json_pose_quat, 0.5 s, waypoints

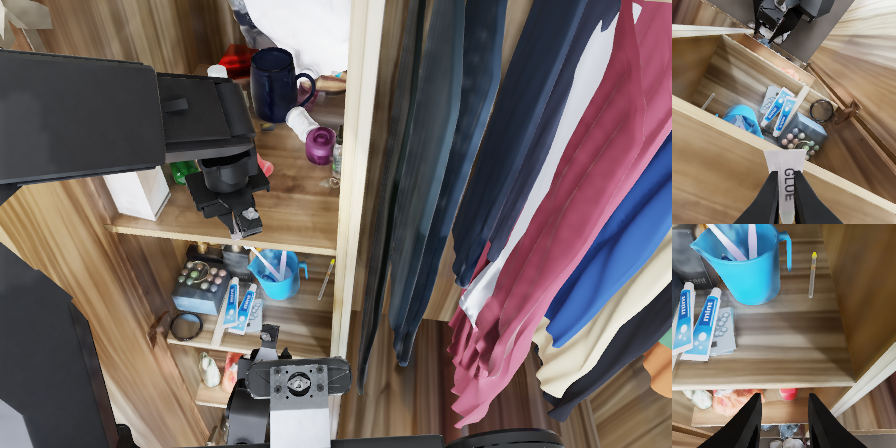R 330 51 147, 83 -17 -54, -20 -98 0, 25. L 389 101 442, -5 1 -100, -40 92 3, 8. Camera -85 -9 977, 66 -6 -75, -5 -100 3
{"right": {"position": [0.330, 0.051, 0.147], "rotation": [0.048, 0.873, -0.089, 0.478], "gripper": 0.025}, "left": {"position": [0.389, 0.101, 0.442], "rotation": [0.023, 0.206, -0.978, -0.010], "gripper": 0.008}}

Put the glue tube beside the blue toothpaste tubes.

{"right": {"position": [0.330, 0.052, 0.147], "rotation": [0.047, 0.873, -0.089, 0.478], "gripper": 0.026}, "left": {"position": [0.396, 0.098, 0.450], "rotation": [0.012, 0.206, -0.978, 0.000], "gripper": 0.000}}
